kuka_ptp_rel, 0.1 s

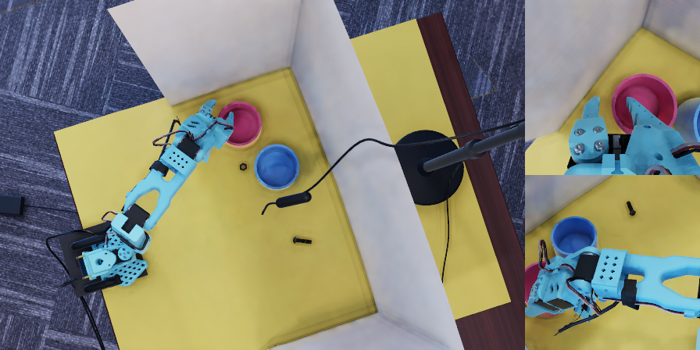R joints -37 8 1 40 92, 237 191 79, 45 38 -81, 62 -78 -2, 29. Camera 247 -32 1494, 2 6 -100, 95 -30 0

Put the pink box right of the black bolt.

PTP_REL {A1 -0.09, A2 -0.18, A3 0.10, A4 -0.04, A5 0.03}
GRIP(27.5)
